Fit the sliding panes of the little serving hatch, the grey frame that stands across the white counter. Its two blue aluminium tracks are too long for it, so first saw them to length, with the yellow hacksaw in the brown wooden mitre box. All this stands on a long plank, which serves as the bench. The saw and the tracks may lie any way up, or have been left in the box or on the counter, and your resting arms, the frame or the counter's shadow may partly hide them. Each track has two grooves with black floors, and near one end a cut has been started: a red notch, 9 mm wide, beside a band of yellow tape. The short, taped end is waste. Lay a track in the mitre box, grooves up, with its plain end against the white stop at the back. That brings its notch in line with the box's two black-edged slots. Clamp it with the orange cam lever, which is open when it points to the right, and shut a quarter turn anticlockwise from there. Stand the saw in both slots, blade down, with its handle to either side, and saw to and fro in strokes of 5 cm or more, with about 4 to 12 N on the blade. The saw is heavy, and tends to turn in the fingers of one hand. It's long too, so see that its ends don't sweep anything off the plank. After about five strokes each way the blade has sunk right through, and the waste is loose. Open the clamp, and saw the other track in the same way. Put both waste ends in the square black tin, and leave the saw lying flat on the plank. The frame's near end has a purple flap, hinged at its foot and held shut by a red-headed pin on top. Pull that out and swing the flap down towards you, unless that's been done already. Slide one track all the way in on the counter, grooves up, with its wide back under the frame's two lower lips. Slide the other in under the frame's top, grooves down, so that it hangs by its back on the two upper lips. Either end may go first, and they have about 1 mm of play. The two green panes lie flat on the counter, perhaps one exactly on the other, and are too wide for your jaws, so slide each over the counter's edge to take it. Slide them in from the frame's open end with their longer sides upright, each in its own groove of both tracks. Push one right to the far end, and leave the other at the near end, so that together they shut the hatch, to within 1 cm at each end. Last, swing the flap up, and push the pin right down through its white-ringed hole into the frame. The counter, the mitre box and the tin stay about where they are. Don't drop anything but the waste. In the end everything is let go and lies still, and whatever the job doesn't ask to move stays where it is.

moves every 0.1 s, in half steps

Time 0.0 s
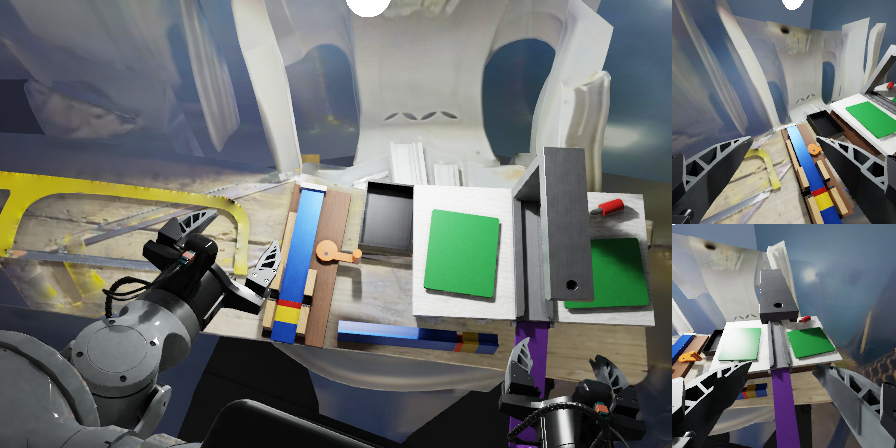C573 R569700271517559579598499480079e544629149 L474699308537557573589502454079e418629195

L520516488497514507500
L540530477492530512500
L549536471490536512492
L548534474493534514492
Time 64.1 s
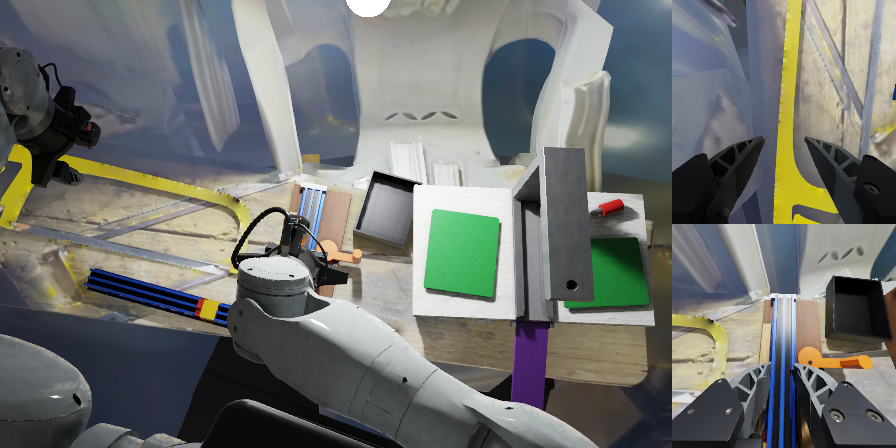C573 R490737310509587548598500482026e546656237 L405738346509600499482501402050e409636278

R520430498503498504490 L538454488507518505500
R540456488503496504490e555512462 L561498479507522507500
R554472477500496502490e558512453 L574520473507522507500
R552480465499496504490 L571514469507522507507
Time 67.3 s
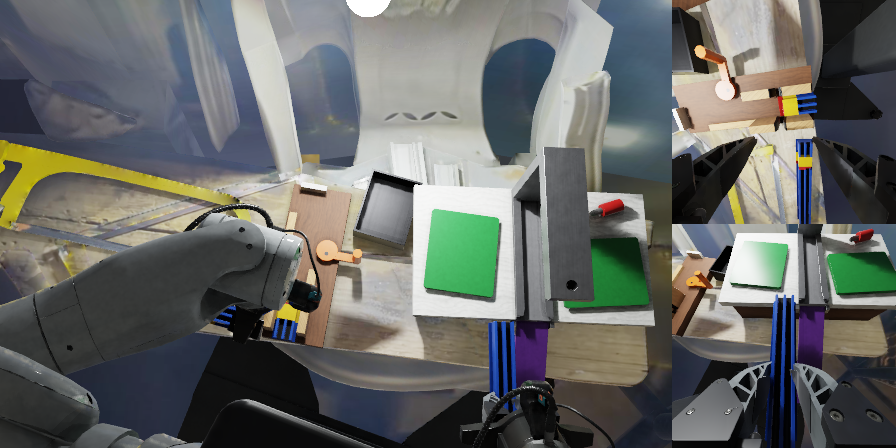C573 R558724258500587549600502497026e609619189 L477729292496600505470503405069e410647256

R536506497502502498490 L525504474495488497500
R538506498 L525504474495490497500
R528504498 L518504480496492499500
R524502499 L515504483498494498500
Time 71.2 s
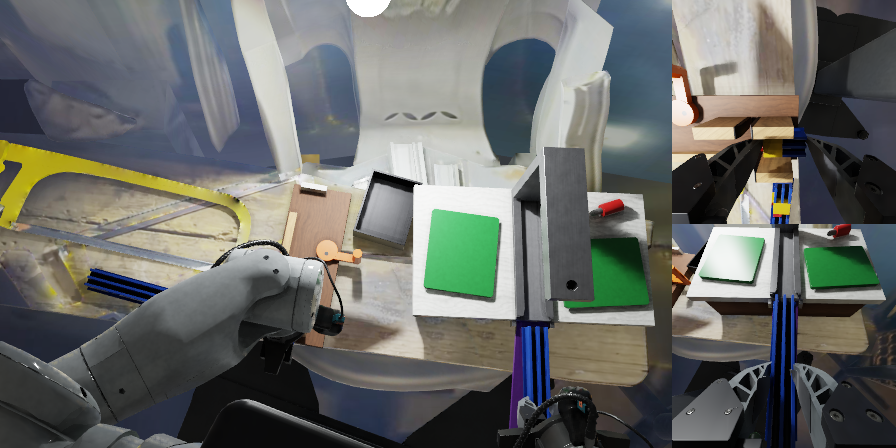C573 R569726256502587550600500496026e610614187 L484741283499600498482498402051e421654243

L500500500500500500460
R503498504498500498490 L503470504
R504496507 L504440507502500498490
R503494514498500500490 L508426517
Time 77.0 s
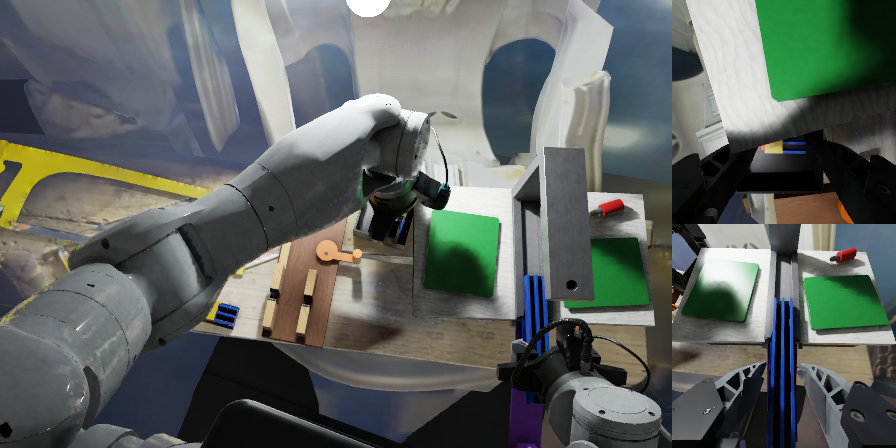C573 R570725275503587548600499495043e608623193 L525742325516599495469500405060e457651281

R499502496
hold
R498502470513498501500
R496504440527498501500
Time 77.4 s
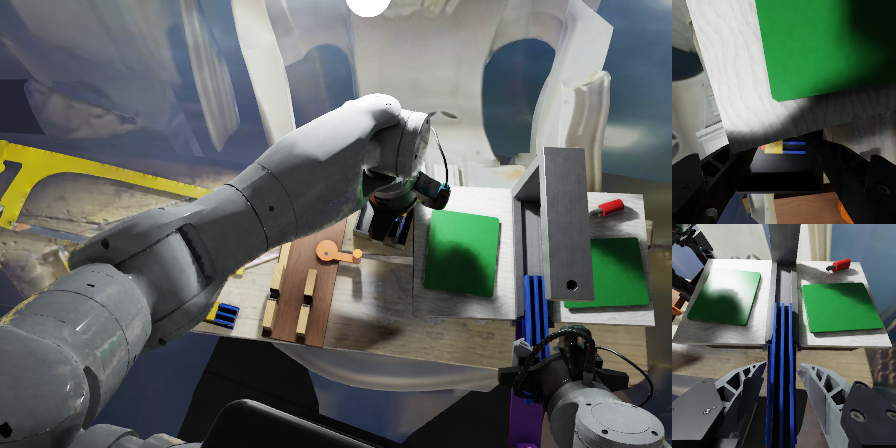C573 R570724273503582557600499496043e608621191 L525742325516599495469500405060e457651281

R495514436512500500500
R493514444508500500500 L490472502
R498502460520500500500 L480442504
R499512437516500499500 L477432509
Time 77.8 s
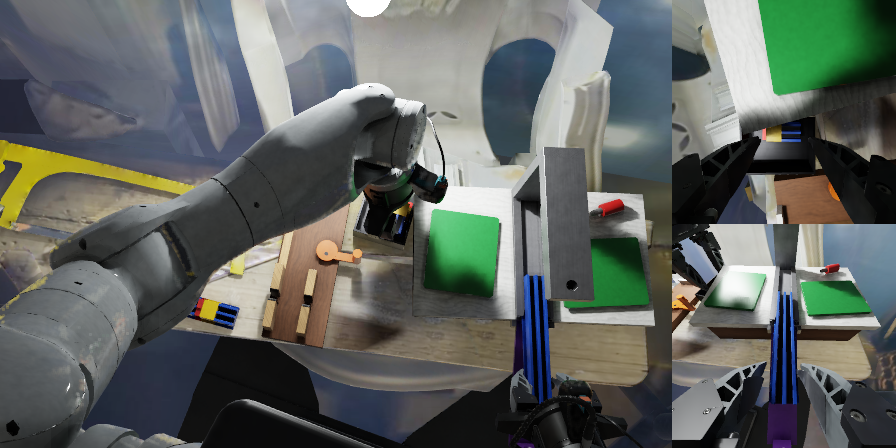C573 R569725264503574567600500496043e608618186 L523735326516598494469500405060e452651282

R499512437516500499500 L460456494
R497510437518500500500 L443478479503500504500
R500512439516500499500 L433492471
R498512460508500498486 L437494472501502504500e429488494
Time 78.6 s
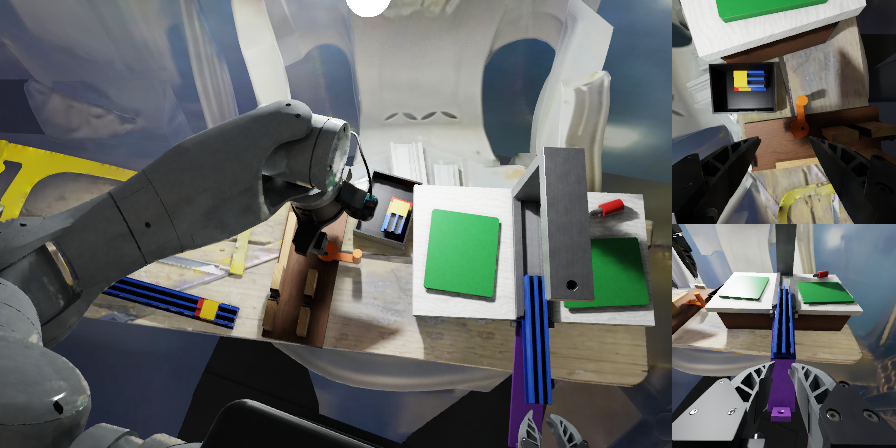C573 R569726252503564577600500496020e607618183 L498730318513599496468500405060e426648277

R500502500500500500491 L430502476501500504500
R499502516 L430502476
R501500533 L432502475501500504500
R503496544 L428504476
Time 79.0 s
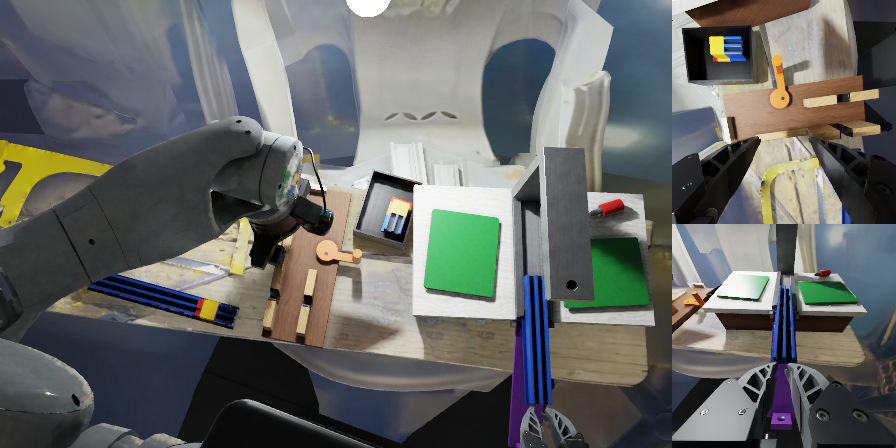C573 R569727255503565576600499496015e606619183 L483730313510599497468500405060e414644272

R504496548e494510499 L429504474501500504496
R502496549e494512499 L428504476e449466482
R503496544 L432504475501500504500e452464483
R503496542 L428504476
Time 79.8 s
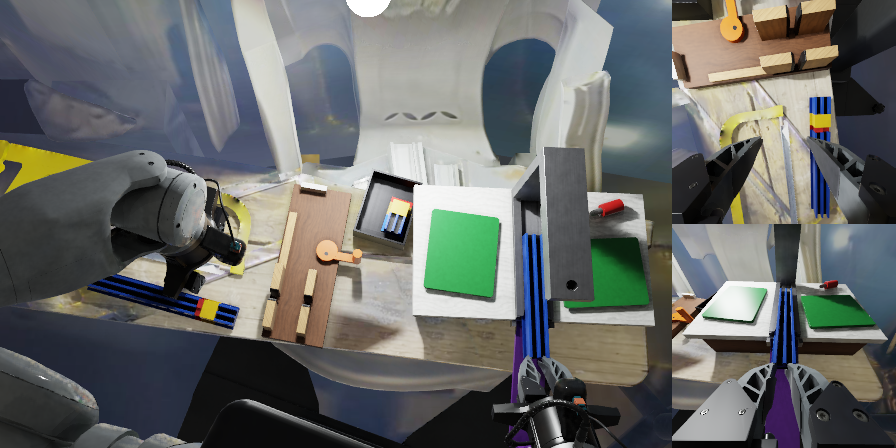C573 R569726272503565576600500496015e605624186 L455732305506600499469501405054e395629264

R506496548 L429504474
R505496546 L428502476501500504500
R503494546 L425502475
R505496544 L434502475499500504500
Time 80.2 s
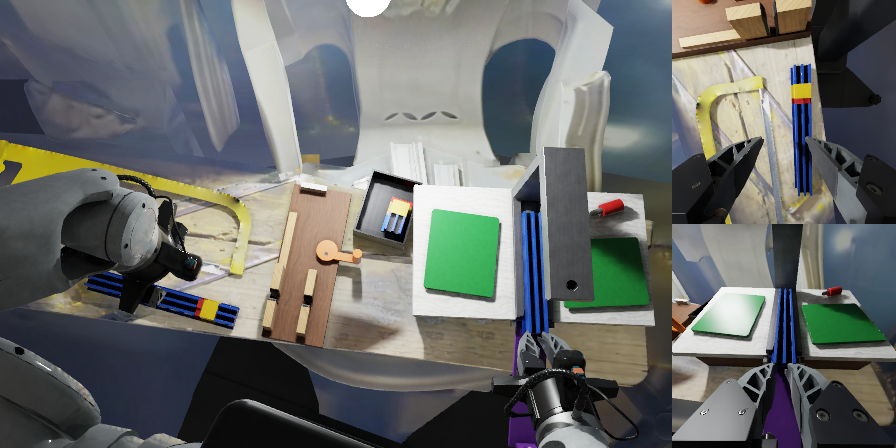C573 R570726280503565576600500496015e604627188 L441732300504600499469501405052e389619262

R504496530 L454502485
R504496518 L465502487501502504500
R502498512 L465500489
R502498512 L467500486
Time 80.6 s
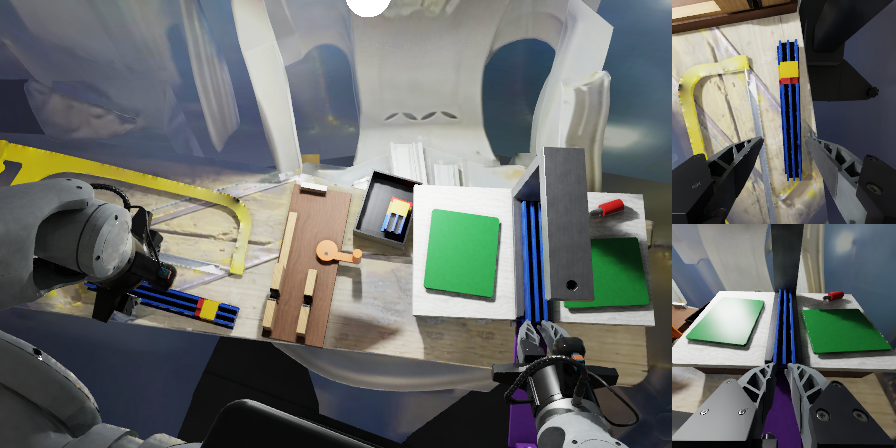C573 R570726283503564576600500496015e604628190 L434733298502600500468501405052e387613262

R502498510 L471500490498500502500
R502498508 L476500491
R504498507 L480500494
R504498507 L483500495
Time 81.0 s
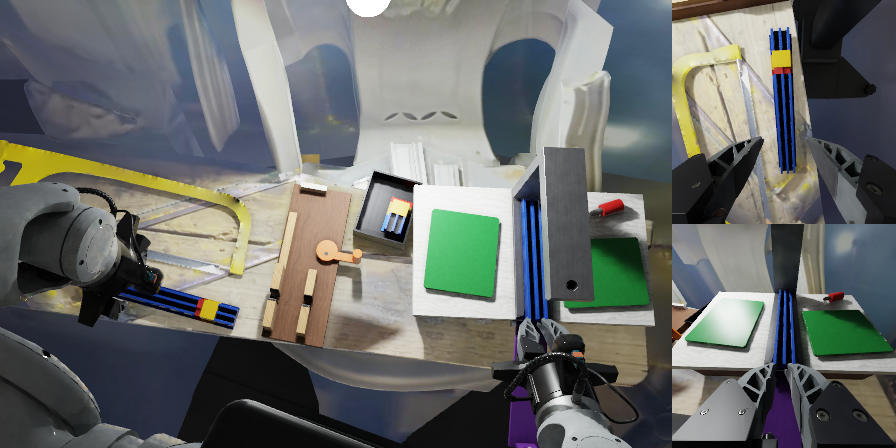C573 R570726283503564576600500496015e604628190 L430733297502600499468500405052e386610263

R504498507 L485500495500500502500
R502500508 L485500497
R501500506 L487500495
R501498506 L487500497
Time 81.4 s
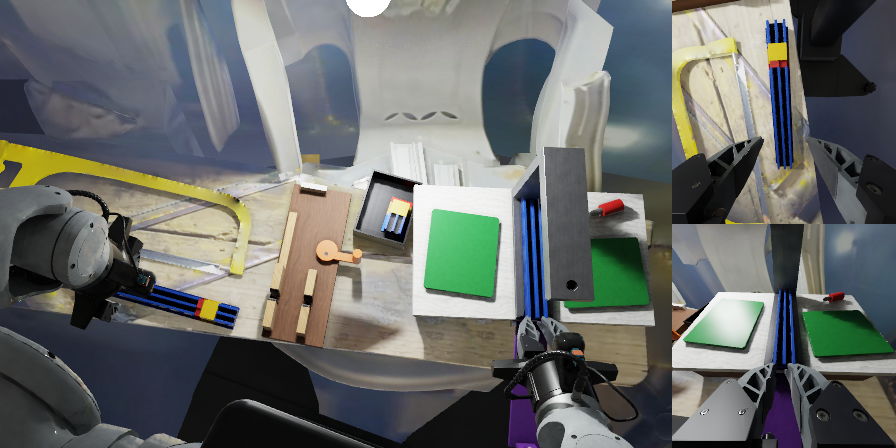C573 R570726284503564576600500496015e604629190 L427733296501600500468500405052e386608263

R503498505 L491500498
R503498505 L496500499
R503498505
R503498504
R503498504
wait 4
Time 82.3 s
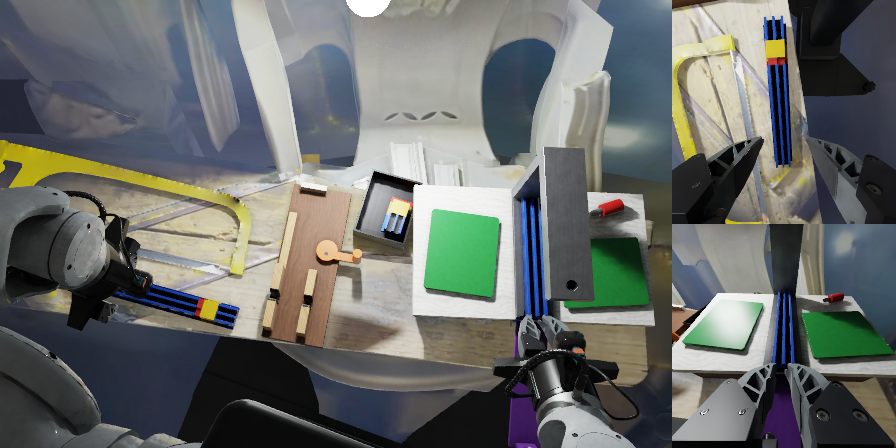C573 R570726284503564577600500496015e604629190 L426733296501600500468500405052e386608263

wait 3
L496524501500494502500
L492546502500488502500
L495552497498490500500
L496548501
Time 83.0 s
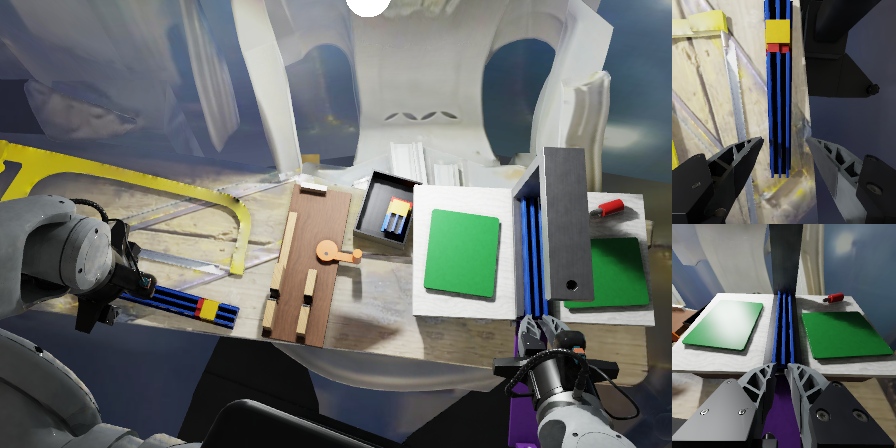C573 R570726284503564577600500496015e604629190 L425741296500600500474500404052e387615260

L500532502
L502518500
L502508500500502500460
L502504498500502500460
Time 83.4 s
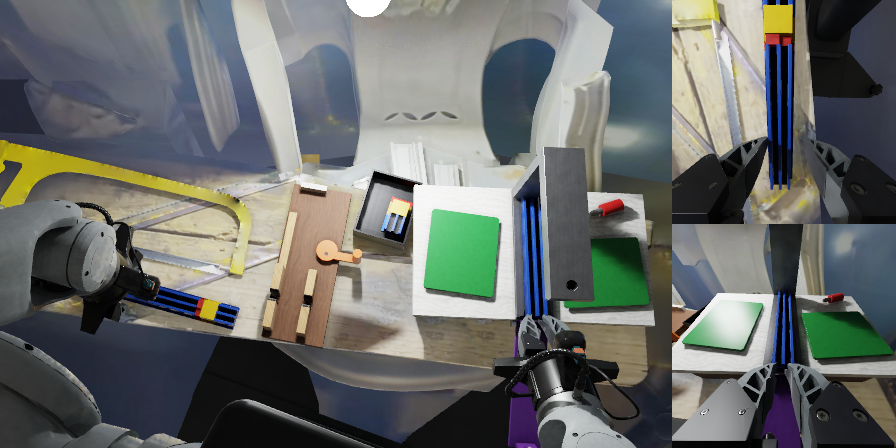C573 R570726284503564577600500496015e604629190 L425744296500600500474500404032e389619259

L500502498500500500463
L502502498500500500475
L502502498500500500475
L502502498500500500475
L509472502500506498490
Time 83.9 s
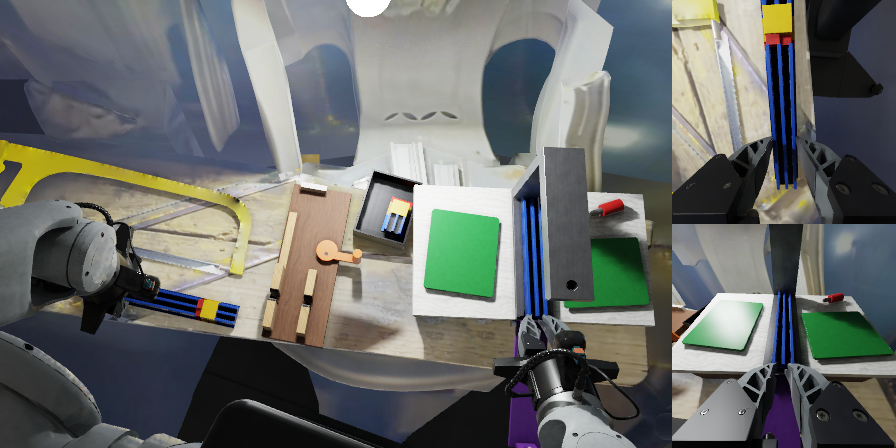C573 R570726284503564577600500496015e604629190 L425743296500600499473499404026e388618259

L517444505500512498490
L514448509502512498490
L531468510501522496490
L544478513501534494490
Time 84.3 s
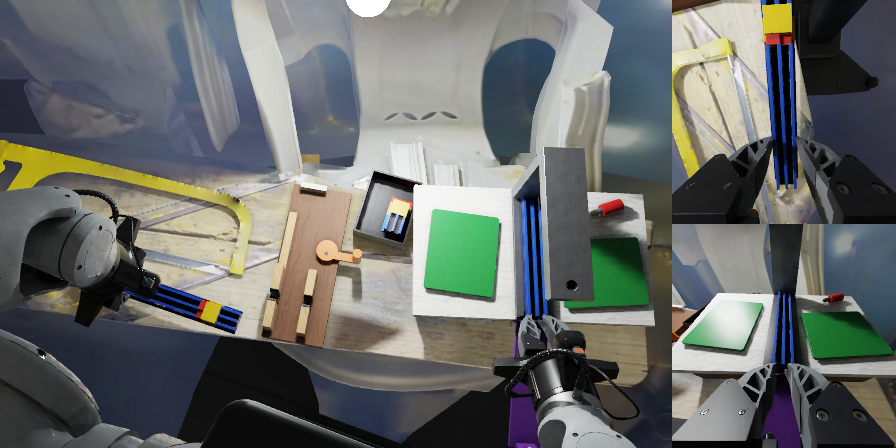C573 R570726284503564577600500496015e604629190 L430735297502600500460501408026e387612262

L555480519502538491490
L553480520503538493490
L554482515501538494490
L553482518503538493490
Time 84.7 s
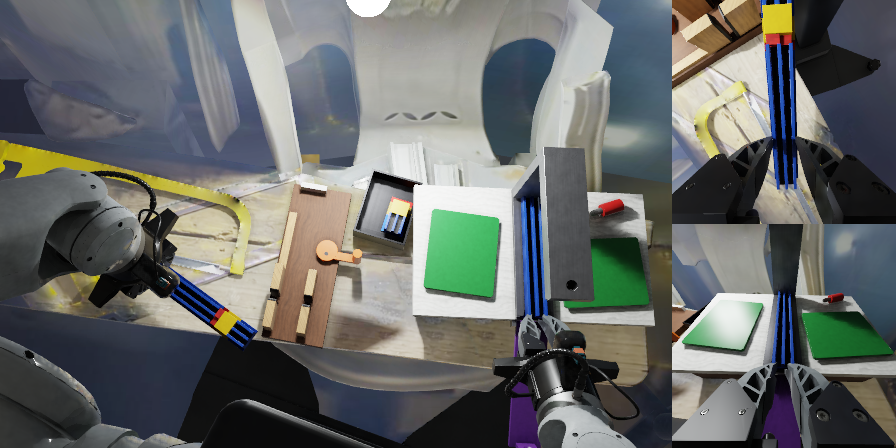C573 R570726284503564577600500496015e604629190 L440731301506600500436504424026e388615264

L553484520502538491490
L555484517502538491490
L555486519503538493490
L555488517503538493490
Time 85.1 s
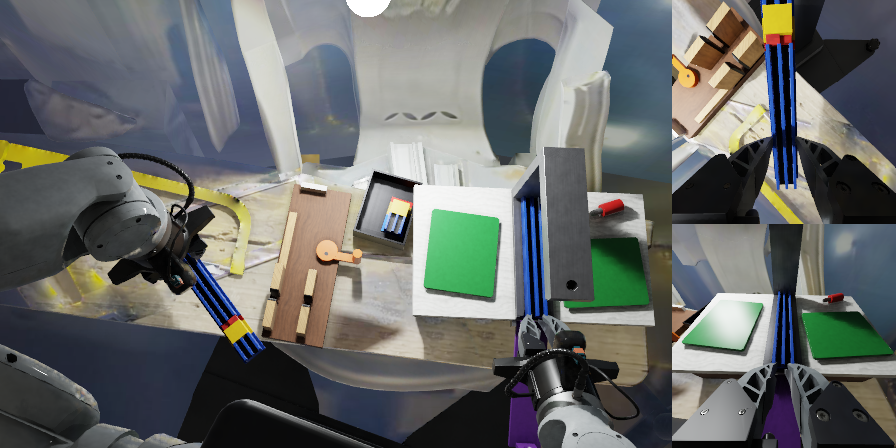C573 R570726284503564577600500496015e604629190 L451728304511599499417509445026e390619266

R483496477496502501500 L553490520505534493490
R466492452494506501500 L549492519503532495490
R460496447493504504500 L537494513502522498490
R448498478489504504500 L536496515504520497490
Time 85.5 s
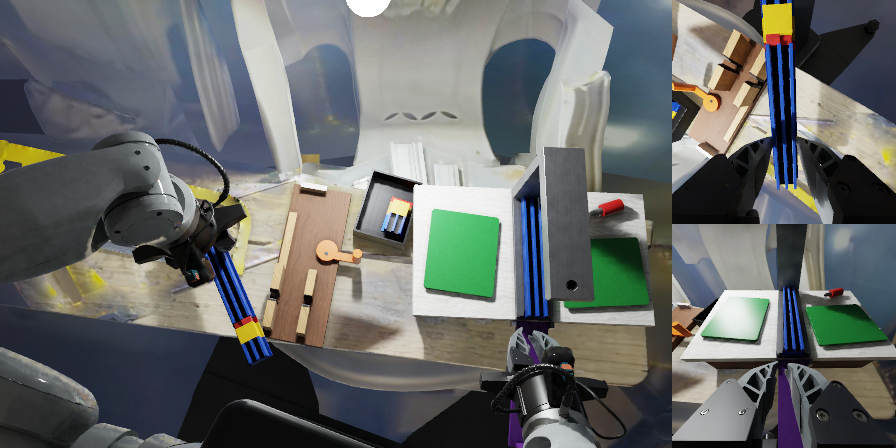C573 R566724278506567574600499492015e603629188 L460727307514599498408512463026e394624268

R439492511486506501500 L535496513503524495490
R423482530489508504500 L542496514503524495490
R448484523493506506500 L527498511502514498490
R456484534491504504494 L531498510502514498490
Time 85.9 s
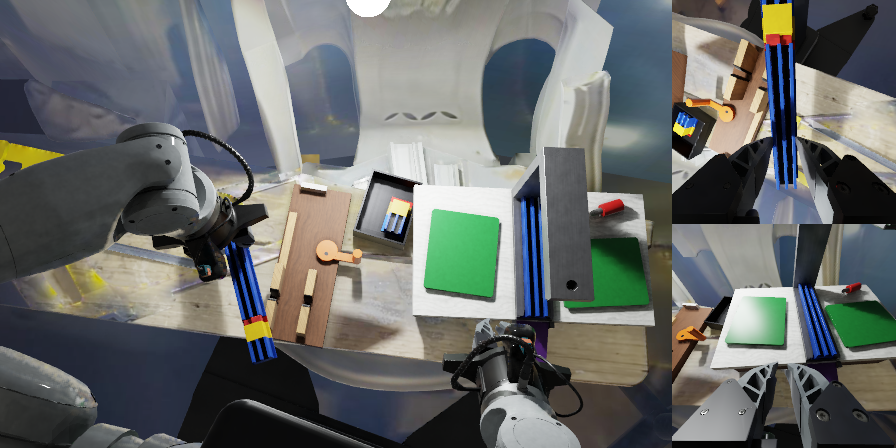C573 R555723282509574566599500487013e598636192 L467727309516599497404515477026e397628269

R458488545486506501494 L536500515502522498490
R443478563489506504500e452558534 L548500517503524495490
R462484543493504504500e463538520 L530500514504514497490
R475490546493502504500 L531500512502516498490
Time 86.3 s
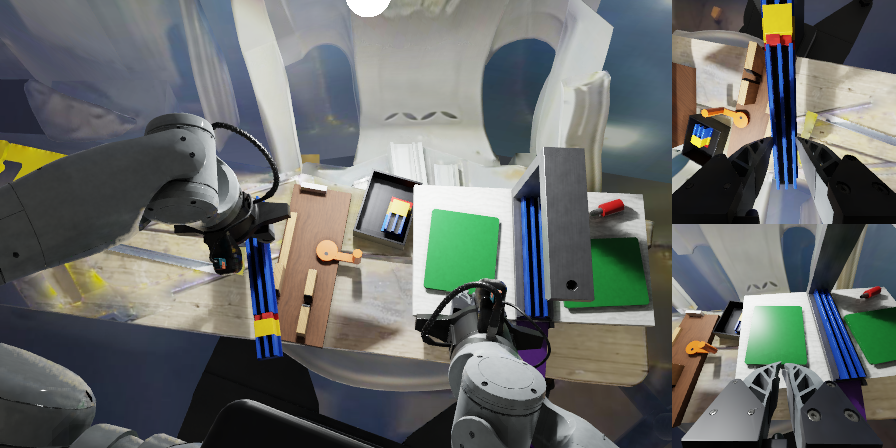C573 R546720291510580559599500484007e591644198 L474727311518598496402518491026e402633272

R479494555484500503500 L542502516502522500490
R476484570486500503500 L551502518504522497490e539532512
R483486555492500502500 L536500515504516497490
R488492543494498501493 L530502514502512498490
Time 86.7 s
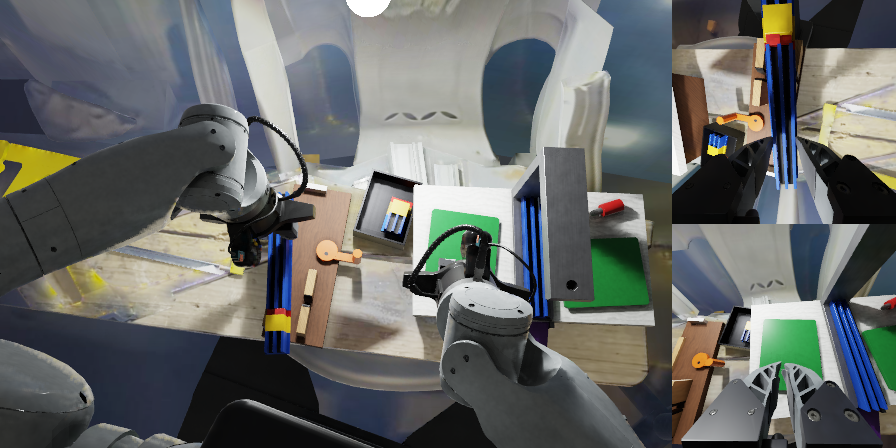C573 R543718301508586551599500485004e586650208 L482728314519598495402519505026e408637274

R492496538492496502493 L530502516502512500490
R494492538494496501500 L529502512502512500490
R494494532494498499500 L522500510502510500490
R495498524494498499500 L518500509502508500490
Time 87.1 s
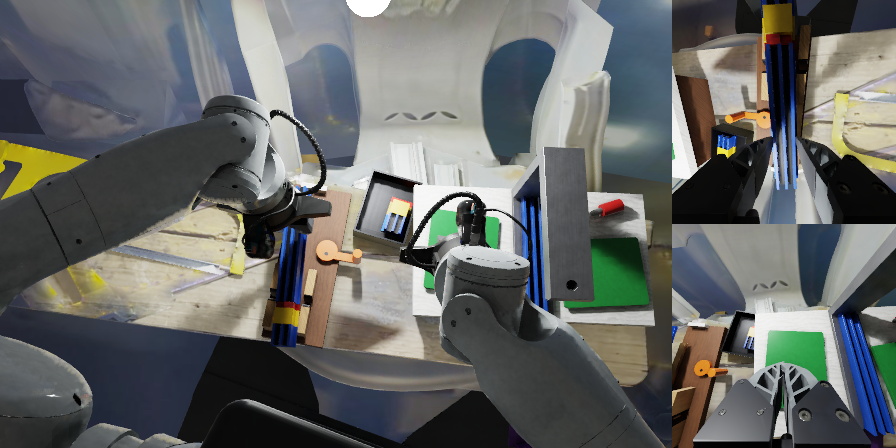C573 R541717308506588547599500487000e583651215 L487728316519598495403520513026e412640276

R494496520 L516502507502506498490
R499498515498498500500 L511502506502506498490
R496500511 L509500504
R496500511496498501500 L511500504500504500490
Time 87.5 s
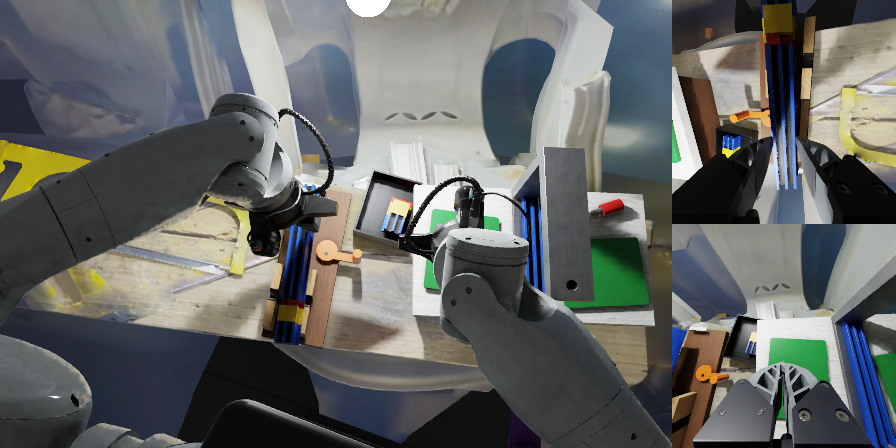C573 R541717311505589545599500489000e582651218 L489728316520598495403521516026e413640277

R494500509 L511500506e508494517
R499498513 L509500506502504500490e506492517
R497500507498500500500 L505498505
Re507494513
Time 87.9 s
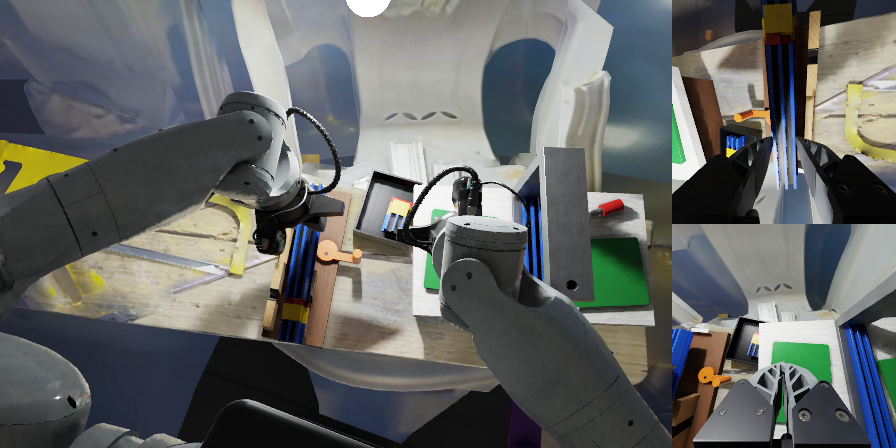C573 R540717313505590544599500489000e581651220 L491728317521598495404521518026e414640279

Re510492510
R504502497
R501504496
R499504496
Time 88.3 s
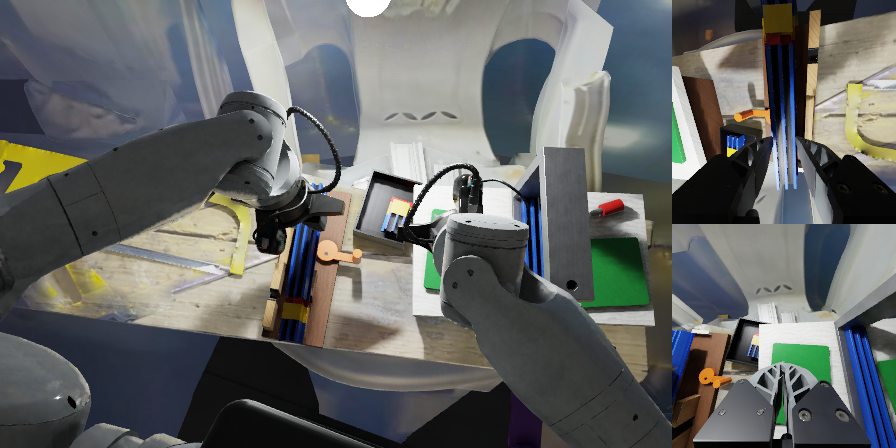C573 R540716313505590544599500489000e582650221 L491728317520598495404521518026e414640279

R499504496
R499504496
R499504496
R499504496
R499504496
R499502496
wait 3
L495502503502504502490
L489504508504510501490
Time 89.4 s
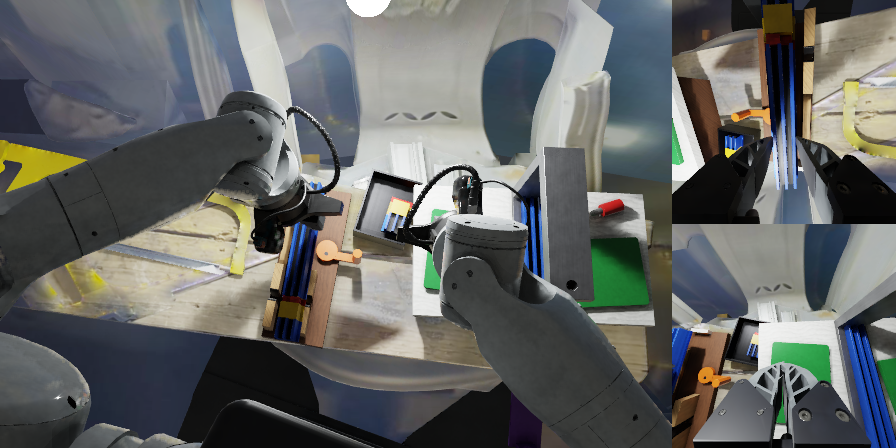C573 R540717313505590544599500489000e582650221 L490729318520598496404520521026e414640279

L493510506504506499490
L498516500
L497512496
L495506497e496490509
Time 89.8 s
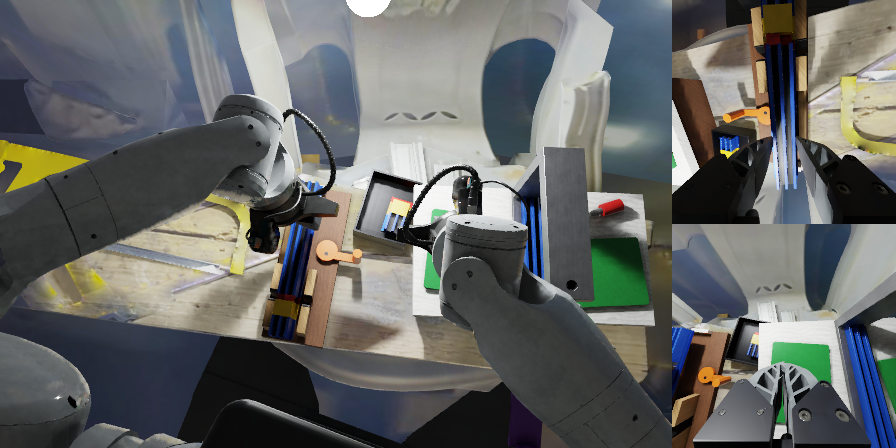C573 R540717313505590544599500489000e582650221 L489731318520598497405520523026e414639279

L498510498e498490511
L498514500
L500524498500500512490
L502528500502500520490
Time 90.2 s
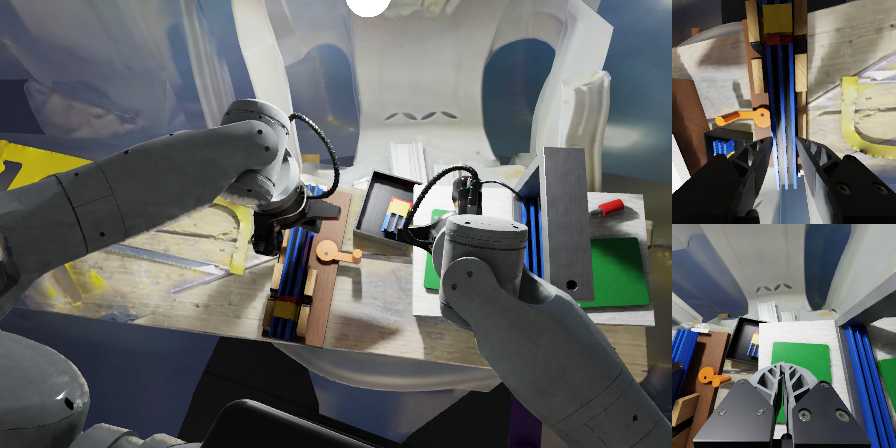C573 R540717313505590544599500489000e582650221 L489734318515599497404515523026e416640281

L502522500503500516490
L502516500502500512490
L502516500503500514490
L502516500502500512490
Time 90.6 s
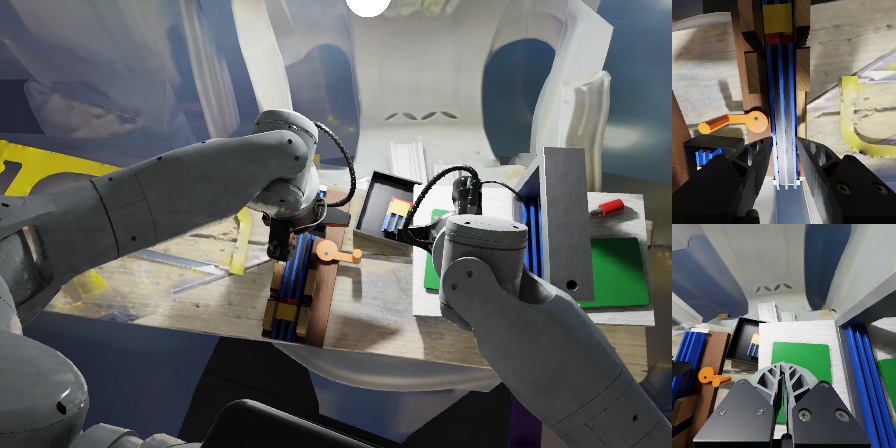C573 R540717313505590544599500489000e582650221 L490738318505600499403505523026e422643282

L502514500502500510490
L502510500502500508490
L503508504
L502508508
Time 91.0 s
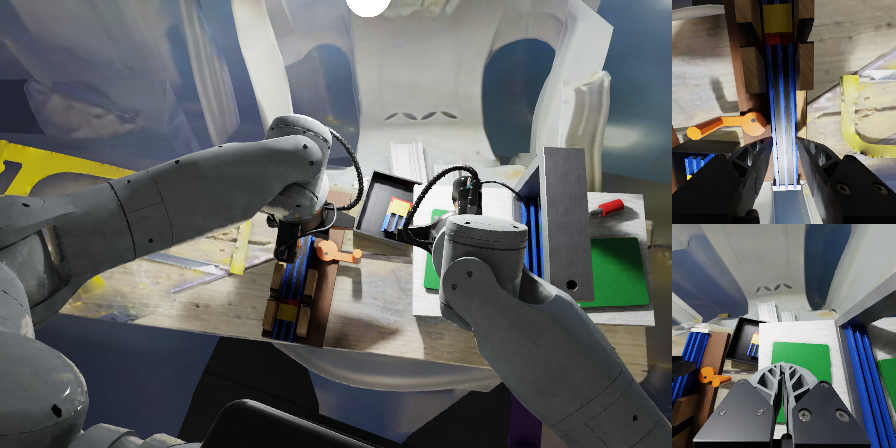C573 R540717313505590544599500489000e582650221 L490740319500600500403500523026e425644282

L502506508
L501504504
hold
hold
